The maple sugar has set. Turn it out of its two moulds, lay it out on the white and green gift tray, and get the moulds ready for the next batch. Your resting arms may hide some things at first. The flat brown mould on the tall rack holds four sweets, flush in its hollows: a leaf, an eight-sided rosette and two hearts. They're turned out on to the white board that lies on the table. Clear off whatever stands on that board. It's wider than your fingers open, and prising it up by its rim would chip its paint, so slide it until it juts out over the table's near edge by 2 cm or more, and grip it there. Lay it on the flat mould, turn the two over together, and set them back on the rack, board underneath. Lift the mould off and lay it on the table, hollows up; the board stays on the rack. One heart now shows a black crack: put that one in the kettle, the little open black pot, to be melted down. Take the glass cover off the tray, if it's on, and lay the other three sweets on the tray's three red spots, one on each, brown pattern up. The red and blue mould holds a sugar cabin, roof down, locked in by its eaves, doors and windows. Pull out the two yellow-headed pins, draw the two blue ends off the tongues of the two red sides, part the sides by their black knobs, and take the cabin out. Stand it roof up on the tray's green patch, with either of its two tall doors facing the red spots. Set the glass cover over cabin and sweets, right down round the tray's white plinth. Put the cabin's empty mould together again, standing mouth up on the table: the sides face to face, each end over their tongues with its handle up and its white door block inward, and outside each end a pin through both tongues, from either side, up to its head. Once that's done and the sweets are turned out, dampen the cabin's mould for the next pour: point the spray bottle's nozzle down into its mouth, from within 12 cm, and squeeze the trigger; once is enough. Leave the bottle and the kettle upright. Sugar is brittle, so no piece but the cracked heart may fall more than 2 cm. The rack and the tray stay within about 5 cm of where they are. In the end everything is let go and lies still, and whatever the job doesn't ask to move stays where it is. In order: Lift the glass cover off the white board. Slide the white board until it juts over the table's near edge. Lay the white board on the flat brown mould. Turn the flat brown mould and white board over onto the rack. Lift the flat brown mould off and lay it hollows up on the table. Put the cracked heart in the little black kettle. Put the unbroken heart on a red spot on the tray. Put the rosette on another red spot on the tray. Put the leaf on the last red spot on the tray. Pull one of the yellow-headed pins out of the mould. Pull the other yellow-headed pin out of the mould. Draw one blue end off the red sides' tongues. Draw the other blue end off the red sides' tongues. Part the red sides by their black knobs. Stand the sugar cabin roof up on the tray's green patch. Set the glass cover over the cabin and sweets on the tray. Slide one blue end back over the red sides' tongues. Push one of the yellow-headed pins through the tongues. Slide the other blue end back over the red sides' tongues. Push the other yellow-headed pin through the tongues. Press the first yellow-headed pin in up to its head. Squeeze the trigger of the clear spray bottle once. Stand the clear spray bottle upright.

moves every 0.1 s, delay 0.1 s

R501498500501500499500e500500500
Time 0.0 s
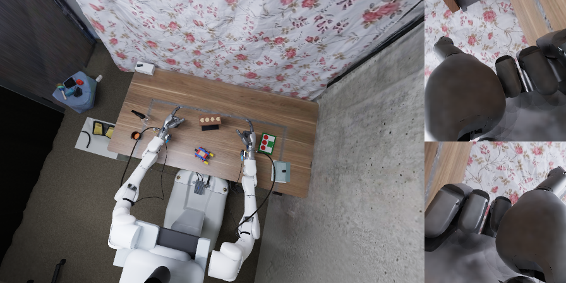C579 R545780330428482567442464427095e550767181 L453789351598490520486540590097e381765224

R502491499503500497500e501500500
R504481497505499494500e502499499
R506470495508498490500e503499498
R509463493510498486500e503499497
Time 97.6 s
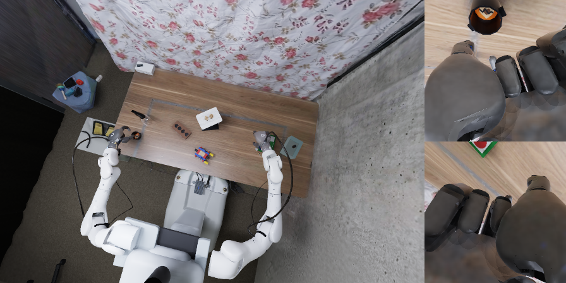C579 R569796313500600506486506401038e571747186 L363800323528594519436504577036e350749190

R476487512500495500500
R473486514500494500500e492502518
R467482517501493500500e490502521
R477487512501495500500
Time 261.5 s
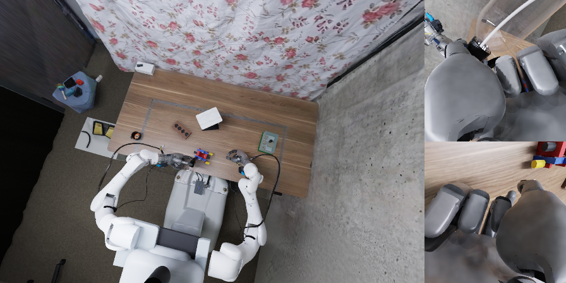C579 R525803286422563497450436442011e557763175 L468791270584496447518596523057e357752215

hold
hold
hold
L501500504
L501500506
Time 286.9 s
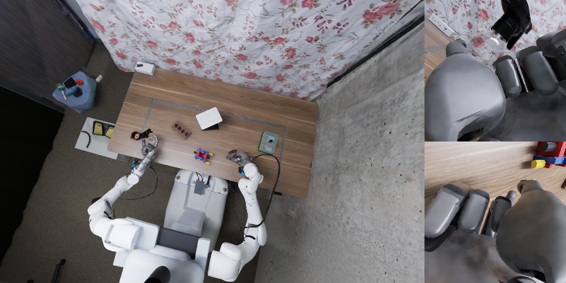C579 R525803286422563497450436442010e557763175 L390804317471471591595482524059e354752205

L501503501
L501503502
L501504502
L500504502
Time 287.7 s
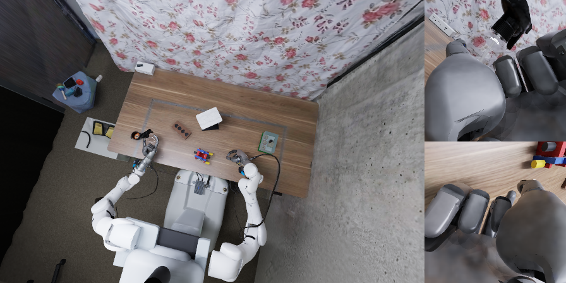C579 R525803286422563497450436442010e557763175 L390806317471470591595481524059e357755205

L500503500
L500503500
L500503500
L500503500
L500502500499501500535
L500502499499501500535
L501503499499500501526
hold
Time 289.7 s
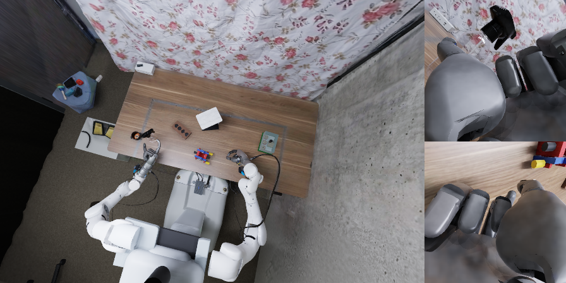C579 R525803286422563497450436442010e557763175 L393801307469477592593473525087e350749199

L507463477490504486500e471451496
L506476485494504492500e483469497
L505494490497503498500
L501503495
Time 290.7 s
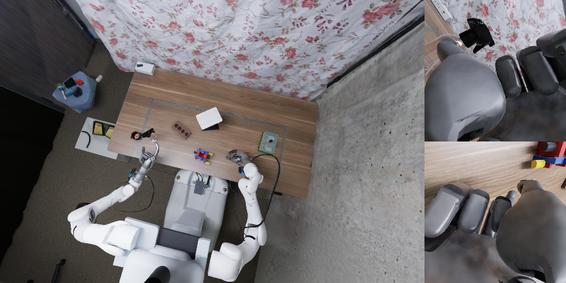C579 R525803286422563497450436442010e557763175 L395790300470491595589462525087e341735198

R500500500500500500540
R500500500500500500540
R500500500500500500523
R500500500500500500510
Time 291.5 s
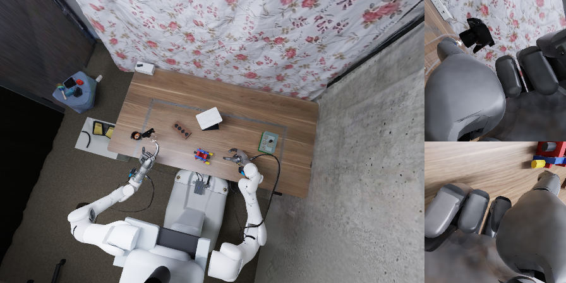C579 R525803286422563497450436442067e557763175 L395790300470491595589462525087e341735198

hold
hold
hold
hold
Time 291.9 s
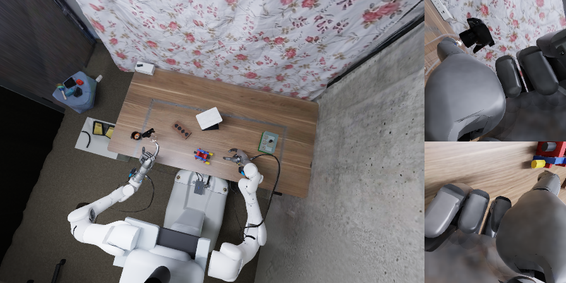C579 R525803286422563497450436442067e557763175 L395790300470491595589462525087e341735198

hold
hold
hold
hold
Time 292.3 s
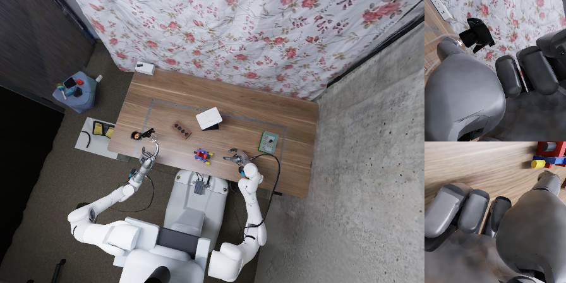C579 R525803286422563497450436442067e557763175 L395790300470491595589462525087e341735198

hold
hold
hold
hold
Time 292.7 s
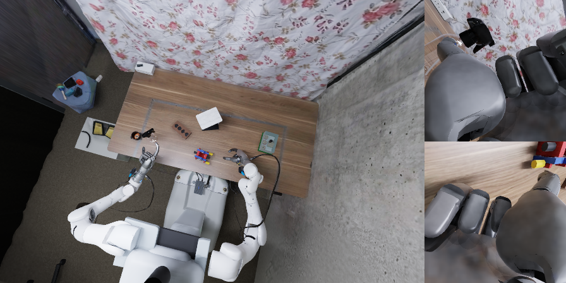C579 R525803286422563497450436442067e557763175 L395790300470491595589462525087e341735198

done
